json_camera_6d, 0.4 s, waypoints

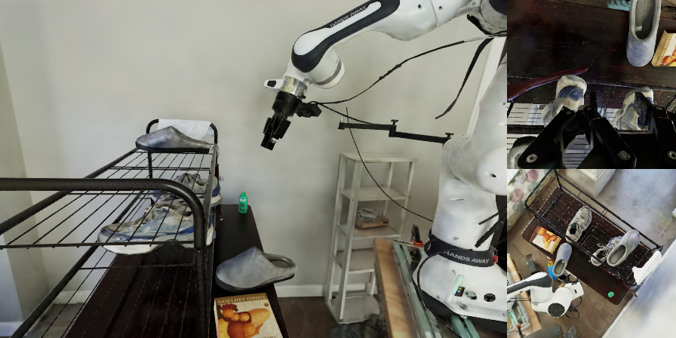R 44 -77 799, -41 91 9, 29 22 -93, 49. Camera 510, 5 -96 -27
{"arm": {"position": [0.044, -0.077, 0.799], "rotation": [0.865, 0.352, 0.357, 0.295, 0.220, -0.930], "gripper": 0.049}}

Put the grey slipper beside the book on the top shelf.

{"arm": {"position": [0.081, 0.092, 0.738], "rotation": [0.858, 0.312, 0.409, 0.389, 0.125, -0.913], "gripper": 0.049}}
